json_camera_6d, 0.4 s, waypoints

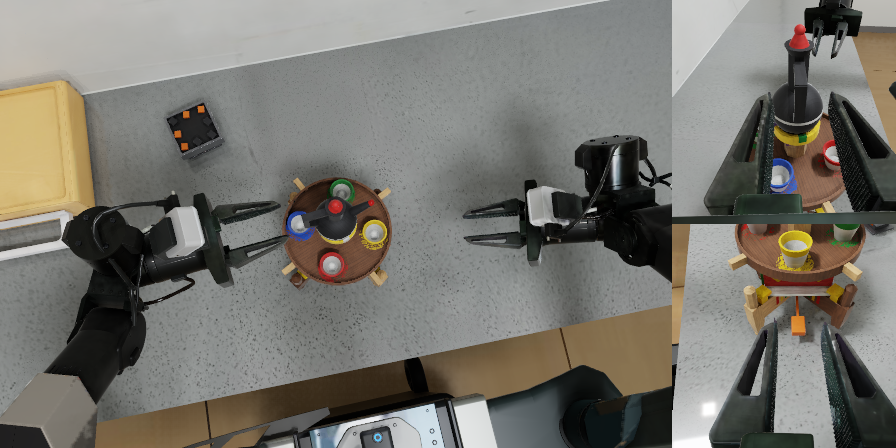R 186 4 727, -94 8 33, -1 -98 21, 25. L -75 1 639, 95 -28 11, 29 94 -19, 32. Camera 902, 0 -21 -98
{"right": {"position": [0.186, 0.004, 0.727], "rotation": [-0.341, -0.198, -0.919, -0.006, -0.977, 0.213], "gripper": 0.025}, "left": {"position": [-0.075, 0.001, 0.639], "rotation": [0.050, -0.217, -0.975, 0.293, 0.936, -0.193], "gripper": 0.032}}

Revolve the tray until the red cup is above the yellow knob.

{"right": {"position": [0.186, 0.004, 0.727], "rotation": [-0.341, -0.200, -0.918, -0.005, -0.977, 0.214], "gripper": 0.026}, "left": {"position": [-0.078, 0.001, 0.639], "rotation": [0.049, -0.218, -0.975, 0.295, 0.936, -0.195], "gripper": 0.033}}
